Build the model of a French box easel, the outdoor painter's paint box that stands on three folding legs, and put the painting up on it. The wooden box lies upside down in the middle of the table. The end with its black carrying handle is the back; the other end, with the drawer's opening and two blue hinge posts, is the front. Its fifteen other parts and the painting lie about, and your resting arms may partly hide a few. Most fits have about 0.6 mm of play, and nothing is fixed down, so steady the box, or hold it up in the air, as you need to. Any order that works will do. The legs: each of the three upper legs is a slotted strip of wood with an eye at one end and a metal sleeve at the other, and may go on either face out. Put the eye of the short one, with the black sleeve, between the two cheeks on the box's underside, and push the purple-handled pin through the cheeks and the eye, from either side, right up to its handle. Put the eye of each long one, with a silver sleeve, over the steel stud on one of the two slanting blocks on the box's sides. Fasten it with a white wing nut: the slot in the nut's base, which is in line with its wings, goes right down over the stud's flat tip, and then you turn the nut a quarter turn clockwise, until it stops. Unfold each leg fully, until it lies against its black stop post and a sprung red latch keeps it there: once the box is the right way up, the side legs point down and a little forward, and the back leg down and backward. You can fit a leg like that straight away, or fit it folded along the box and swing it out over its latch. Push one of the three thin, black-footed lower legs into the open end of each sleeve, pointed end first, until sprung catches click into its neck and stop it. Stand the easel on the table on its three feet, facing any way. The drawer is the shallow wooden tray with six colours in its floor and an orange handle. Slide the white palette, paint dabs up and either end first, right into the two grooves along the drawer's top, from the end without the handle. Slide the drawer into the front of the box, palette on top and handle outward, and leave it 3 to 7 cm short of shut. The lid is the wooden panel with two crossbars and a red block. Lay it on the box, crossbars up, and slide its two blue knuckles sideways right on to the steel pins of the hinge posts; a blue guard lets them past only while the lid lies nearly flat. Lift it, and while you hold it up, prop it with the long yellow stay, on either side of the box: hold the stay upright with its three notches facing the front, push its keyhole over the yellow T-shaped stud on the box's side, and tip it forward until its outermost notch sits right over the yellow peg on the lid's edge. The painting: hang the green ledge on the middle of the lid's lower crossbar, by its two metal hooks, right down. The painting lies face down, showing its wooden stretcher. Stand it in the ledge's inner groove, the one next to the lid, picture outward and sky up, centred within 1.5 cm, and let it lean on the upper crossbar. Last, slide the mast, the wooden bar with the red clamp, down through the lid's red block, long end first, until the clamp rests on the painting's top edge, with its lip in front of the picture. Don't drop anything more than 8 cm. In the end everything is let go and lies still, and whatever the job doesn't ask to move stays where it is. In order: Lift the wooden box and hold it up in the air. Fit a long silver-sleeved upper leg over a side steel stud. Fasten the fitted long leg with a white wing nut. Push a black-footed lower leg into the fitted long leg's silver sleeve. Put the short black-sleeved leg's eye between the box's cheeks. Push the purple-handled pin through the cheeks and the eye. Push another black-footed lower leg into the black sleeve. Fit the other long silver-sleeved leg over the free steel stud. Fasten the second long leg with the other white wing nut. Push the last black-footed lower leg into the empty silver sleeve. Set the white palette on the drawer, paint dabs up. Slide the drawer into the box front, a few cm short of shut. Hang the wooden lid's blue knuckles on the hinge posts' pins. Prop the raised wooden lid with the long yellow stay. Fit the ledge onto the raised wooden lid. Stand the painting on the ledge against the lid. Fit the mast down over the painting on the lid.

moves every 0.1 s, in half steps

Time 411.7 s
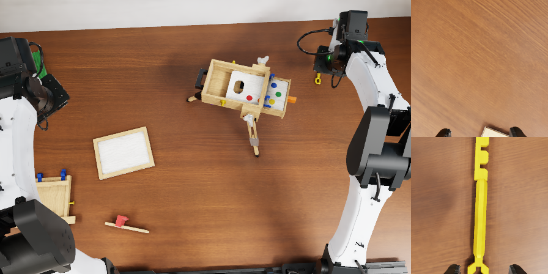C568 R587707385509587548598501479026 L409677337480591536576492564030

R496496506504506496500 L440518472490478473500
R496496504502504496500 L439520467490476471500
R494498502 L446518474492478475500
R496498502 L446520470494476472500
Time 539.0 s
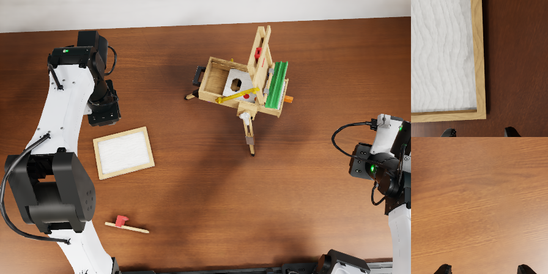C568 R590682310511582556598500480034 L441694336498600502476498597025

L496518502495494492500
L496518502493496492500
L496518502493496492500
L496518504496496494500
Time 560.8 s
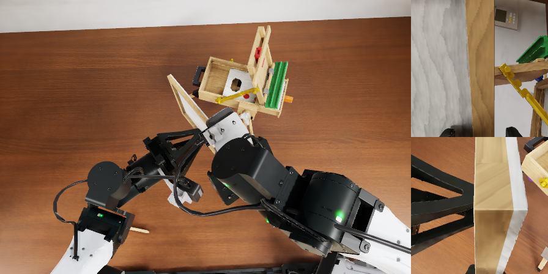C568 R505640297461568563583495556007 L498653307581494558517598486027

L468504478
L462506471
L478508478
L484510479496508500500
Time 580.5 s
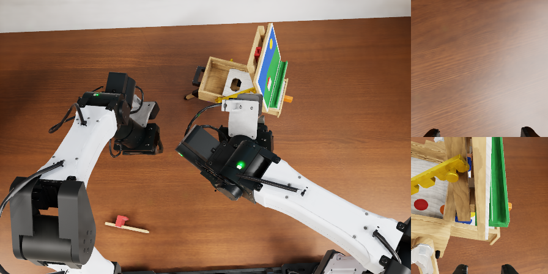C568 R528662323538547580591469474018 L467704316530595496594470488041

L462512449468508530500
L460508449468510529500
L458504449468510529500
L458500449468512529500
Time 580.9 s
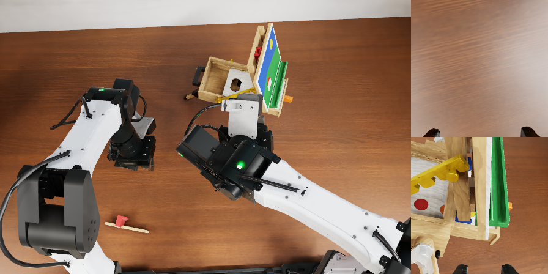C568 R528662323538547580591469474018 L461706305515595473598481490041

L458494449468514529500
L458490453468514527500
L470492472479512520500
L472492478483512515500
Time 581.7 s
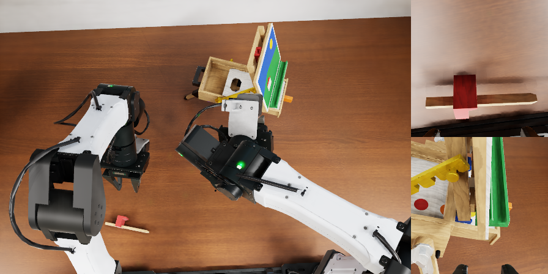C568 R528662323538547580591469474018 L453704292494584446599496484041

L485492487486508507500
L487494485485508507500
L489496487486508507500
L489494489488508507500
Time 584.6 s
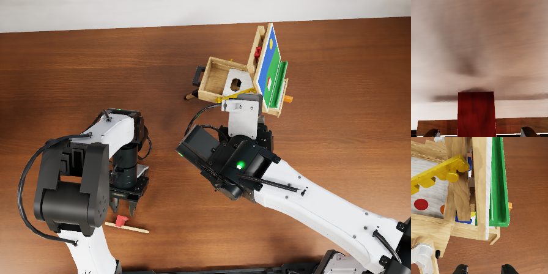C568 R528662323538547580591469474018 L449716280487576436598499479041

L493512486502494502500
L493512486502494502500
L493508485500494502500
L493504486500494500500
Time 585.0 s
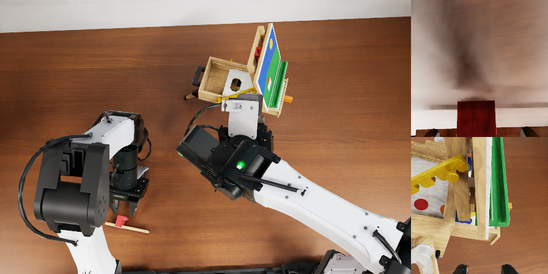C568 R528662323538547580591469474018 L449717280487576436598499479041

L493502488500494500500
L495502490500494502500
L495502490
L495502490
L495502492
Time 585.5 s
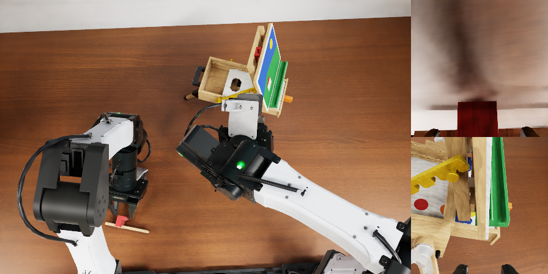C568 R528662323538547580591469474018 L449718279487575436598499480041

L498500496
hold
hold
L500496502
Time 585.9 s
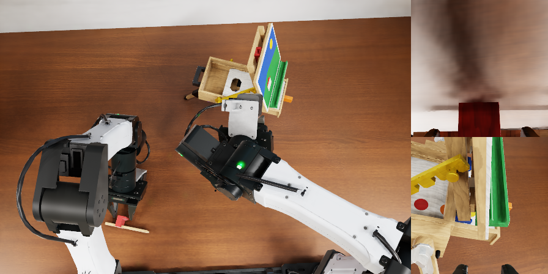C568 R528662323538547580591469474018 L448718278487575435598500481041

hold
hold
hold
hold
hold
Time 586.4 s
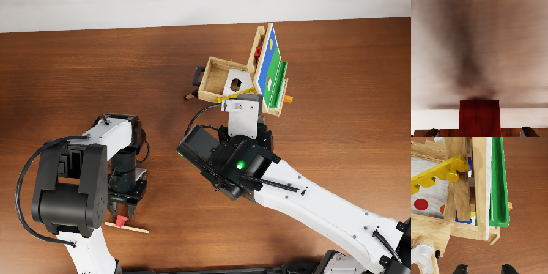C568 R528662323538547580591469474018 L448718279488576436598500481041

L500500500500500498460
L500500500500500498460
L500500500500500498480
L502500500500500498480
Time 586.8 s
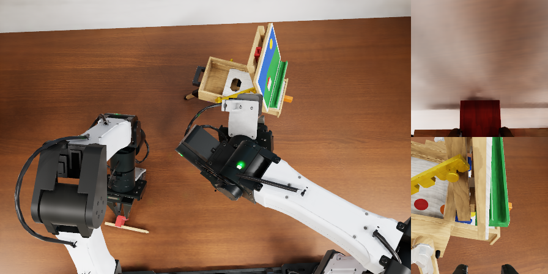C568 R528662323538547580591469474018 L448718279488576436598500482020

L502500500500500500480
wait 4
R503468488499504510500 L500476500
R506434477497506518500 L500452500
R529442484492510527500 L503436514512504505490
R551472490484510531500 L507436536527506512490
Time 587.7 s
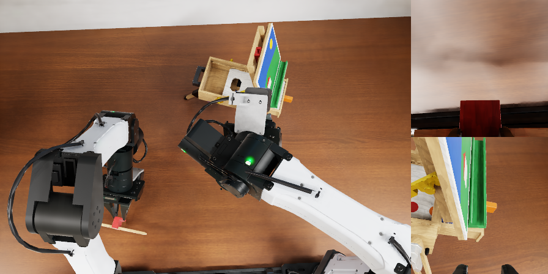C568 R532654320538552576592472473018 L448710278487577437598501482020

R554498492480508524500 L507452536527504512490
R560516493473504518500 L507468536528504520490
R560532491467498515500 L505480534528504524490
R555534490469496510500 L505484534524504524490
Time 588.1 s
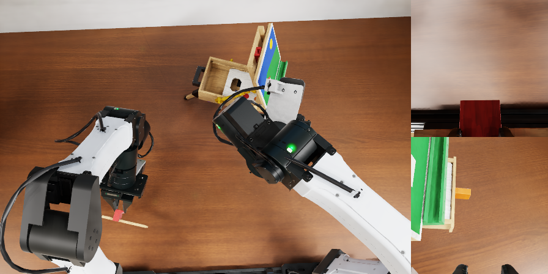C568 R544655320537564568593478470018 L450705281480583448597511480020

R555548484469492510500 L507488540530504524490
R555560482465488513500 L507492544532502526490
R551558482467488513500 L507490540532502524490
R549560480471480516500 L509490539532500522490
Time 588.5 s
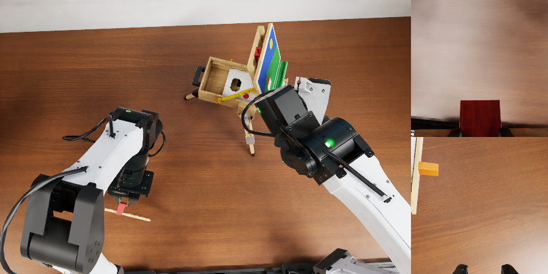C568 R554660319532575558594480473018 L452705285471587460595523481020

R546566478473476520500 L511492543534500522490
R546564474473476518500 L511494539532500522490
R538566475479468520500 L513494539534498522490
R536572477486462523500 L515494541538498521490
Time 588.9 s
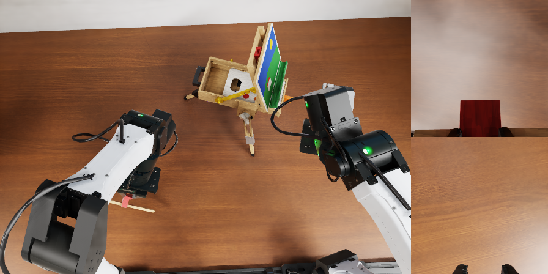C568 R566668317521582554597488480018 L454705290464590474593533485020

R530568474488462521500 L515494537533498518490
R522570472495458518500 L517494535535498517490
R518576477503454518500 L519496535537496517490
R510570475503460514500 L516496529533498516490
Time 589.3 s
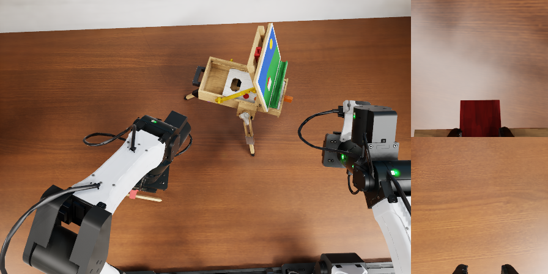C568 R575678315508582557600496491018 L459704295459591490591540492020

R491546483499466510500 L518494529535496515490
R477526492499474508500 L525496532541494515490
R480516496499484508500 L535494535549494512490
R486518495498490506500 L537492535551492510490
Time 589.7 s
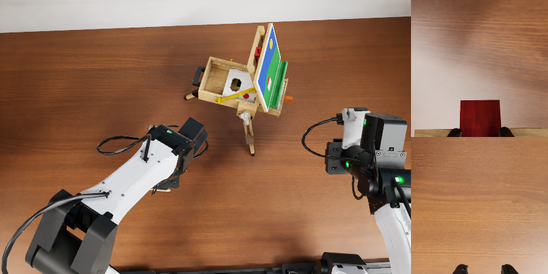C568 R574680314501582557600498502018 L465705300456590508590544502020

R490516495498494506500 L539490533553490508490
R492516495498494506500 L541490533553490506490
R494512494498496504500 L542490529552490502490
R494506496 L544490529554488498490
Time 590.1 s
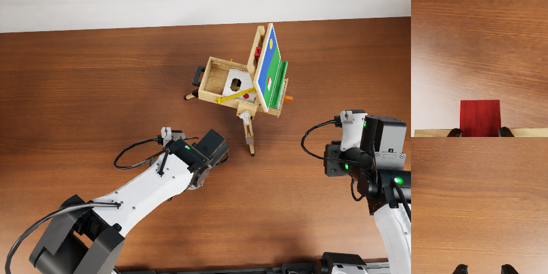C568 R573682313498582557600500504018 L473705304457586529590540516020

R496502498 L546488523552488496490
L548486520552488494490
L549488516551490490490
L549490512551490488490
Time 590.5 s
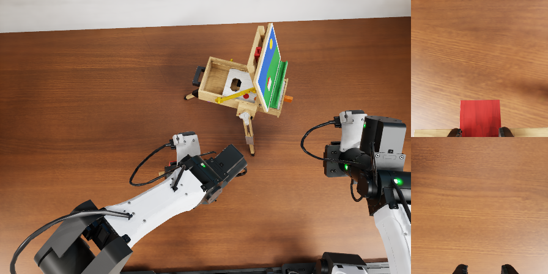C568 R573682313497582557600500504018 L483705307463579549592527528020

L547494506549488486490
L546494504549488484490
L542510501545488483490
L534524497539490485490
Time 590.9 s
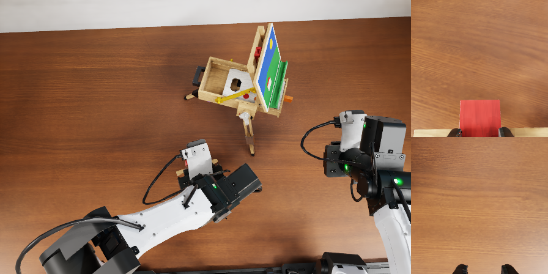C568 R573682313497582557600500504018 L493705307472570565593505535020

L520530494529492492490
L504536496516494503490
L496534498511496507490
L494534500507496510490
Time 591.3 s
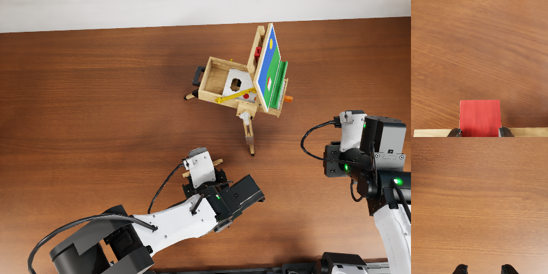C568 R573682313497582557600500504018 L495709307473566570592497538020

L494530498505498510490
L496528498505500510490
L496524498503500510490
L496524498503500510490
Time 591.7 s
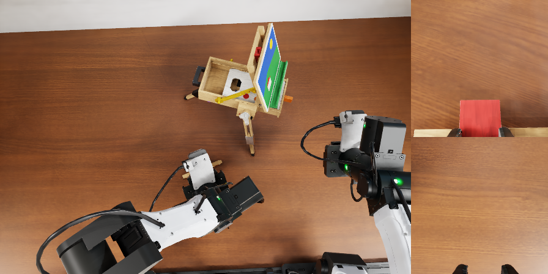C568 R573682313497582557600500504018 L495712307473566570592497539020

L496526498503500510490
L496526498503500510490
L494520498503500510490
L496514498503500510490
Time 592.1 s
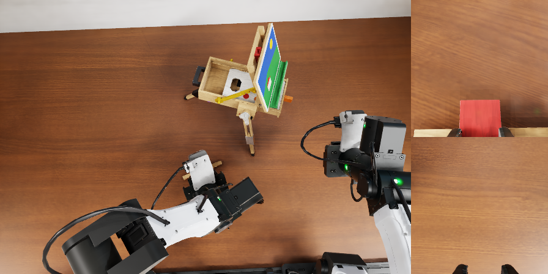C568 R573682313497582557600500504018 L495715307472566570592497539020

L496510498503500510490
L496510498503500510490
L496510498503502510490
L498506498503502508490
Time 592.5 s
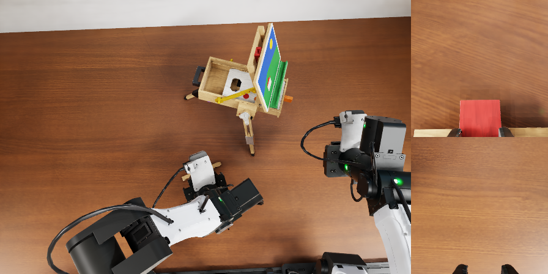C568 R573682313497582557600500504018 L494716307471565570592500539020

hold
L498502500502500504522
L500502500502500502522
L500502500500500500518
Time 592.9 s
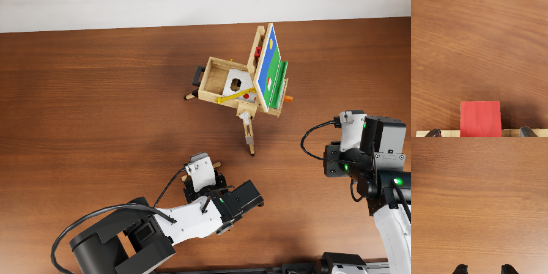C568 R573682313497582557600500504018 L494716307470564571592501539040

hold
hold
hold
L503482492504504494500
L507466483505506490500
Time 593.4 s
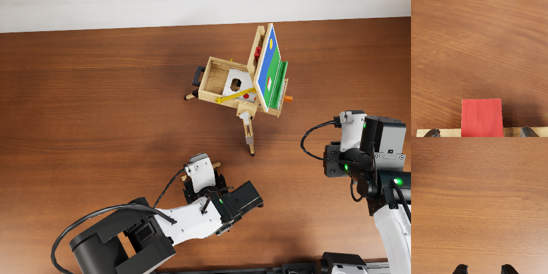C568 R573682313497582557600500504018 L494716306470564571593501538041

L510446479509508483500
L517432481512510477500
L512434477510510477500
L510438477510510479500
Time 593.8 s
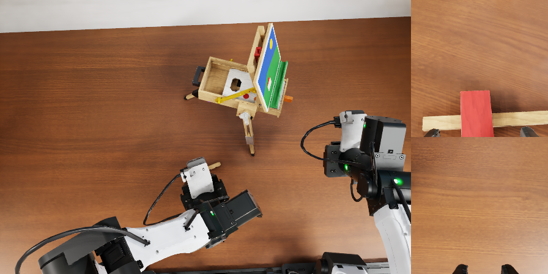C568 R573682313497582557600500504018 L496707302480562576594490533041

L509456485507506483500
L503474492503504492500
L500490496
L500492498
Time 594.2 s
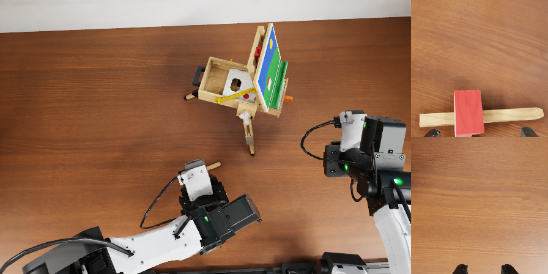C568 R573682313497582557600500504018 L496704301484561578594485531041

L502490498
L502490498
L502490498
L502494498
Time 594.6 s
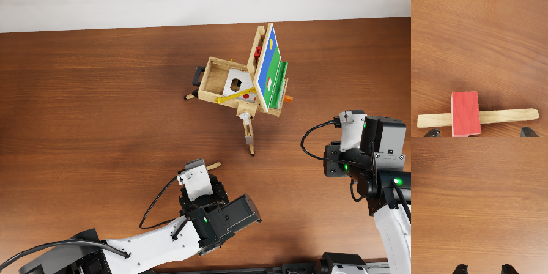C568 R573682313497582557600500504018 L497703301485561578594484530041

hold
hold
hold
hold
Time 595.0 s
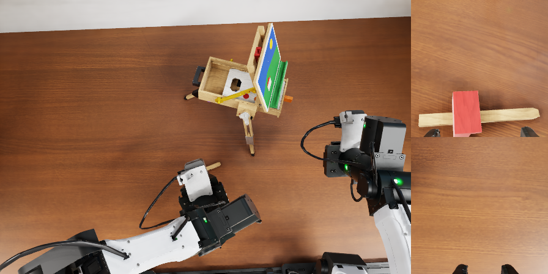C568 R573682313497582557600501504018 L496703301485561578594484530041

R481466489498496498524 L498472532495504490500
R460430479498494498524 L499444564491508483500
R438428497504490496512 L496430581495512482500
R427440520514492495500 L504432580499518484500
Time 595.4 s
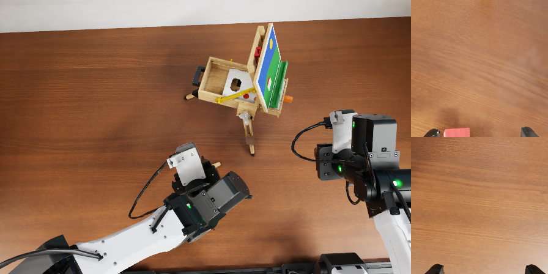C568 R564676310493584554599500512042 L494695309491563577592477530041

R425476520508494495500 L506442574501522490500
R453486518504502496500 L508460552500520494500
R455488521508502495500 L506454552504520496500
R444490522510500497500 L502442556510520493500
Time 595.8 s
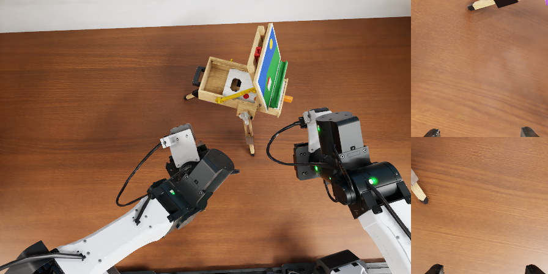C568 R553677311492584554598499517042 L493690317498562578594474523041

R427498522510496497500 L493428569515518491500
R451500516506502498500 L498438552514516493500
R453506510506502498500 L496438550514516497500
R442512506508500497500 L490434553518518499500
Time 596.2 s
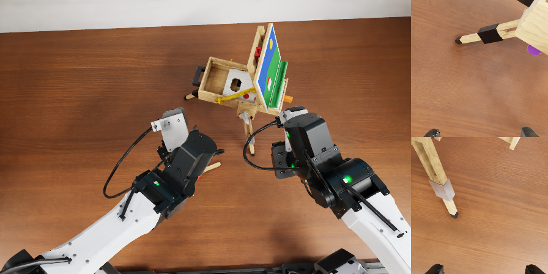C568 R542677313489581557598499522042 L490683324504557582594470516041

R426522502508496497500 L483418561522518498500
R454524498 L490432547518516499500
R457528493504502494500 L489430543520516500500
R449526492506502496500 L483426543522516502500
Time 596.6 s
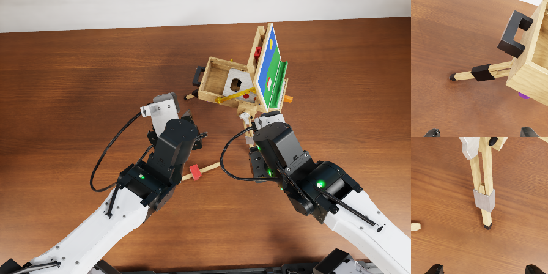C568 R530680312485579559597498526042 L486676330508550586595470509041

R433534487506498498500 L474414550526516504500
R457528491 L483426539522514502500
R459528487506502498500 L483424535524514504500
R450530482508500497500 L477418536527514506500
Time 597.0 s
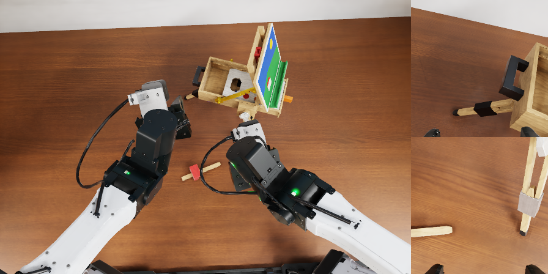C568 R520684309482577561596499530042 L481668336510541590596471503041

R438538475508496497500 L467408539531514510500
R463532483506500496500 L478424530525512508500
R464532481506502498500 L480422526525512510500
R456534475508500501500 L474418524529512512500
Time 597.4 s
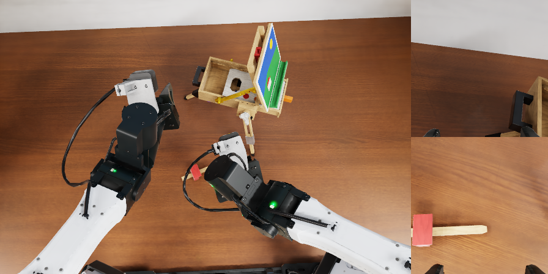C568 R510689305478575563594500534042 L475660339511532594597476497041

R445544468508496501500 L464404527533510514500
R468538476506500498500 L475420520527510510500
R471544484508500497500 L475424516527510512500
R467548488508500499500 L473422516527510514500
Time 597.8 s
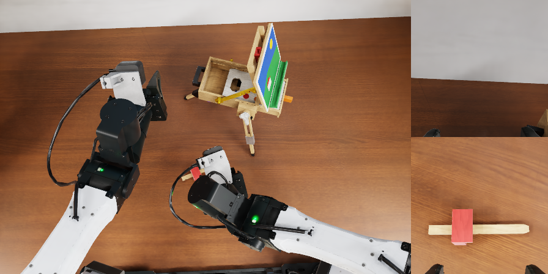C568 R501695301472572564593503537042 L470652342511521597598482493041

R469558484508498497500 L469420512527508516500
R479552486506500496500 L477428510525508514500
R493532492504502494500 L481428509525508514500
R502514500504504494500 L483432507523506512500
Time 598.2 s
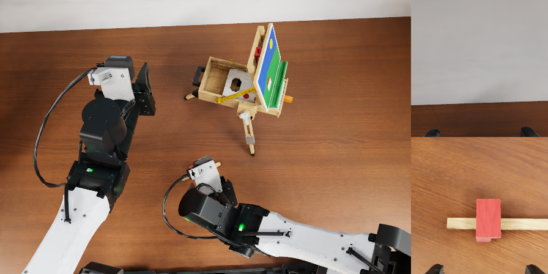C568 R497701298471571564592503539042 L465646343511514598599490490041

R504506502504504496500 L482436505521506512500
R502506502504502496500 L484438505521506510500
R502506502504502496500 L486440505519504509500
R504506502504502494500 L488444505517504507500
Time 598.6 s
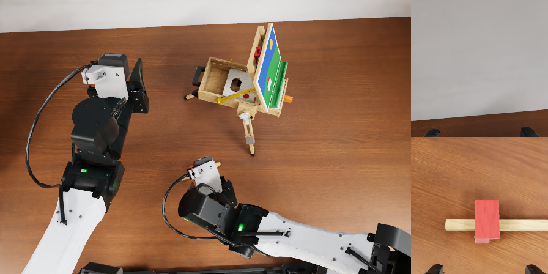C568 R497702298471570565592502538042 L463642343511509599599495489041

R504506500 L488444505517504507500
R502502500 L486442505519504507500
L488444503518504505500
L492450503514504503500
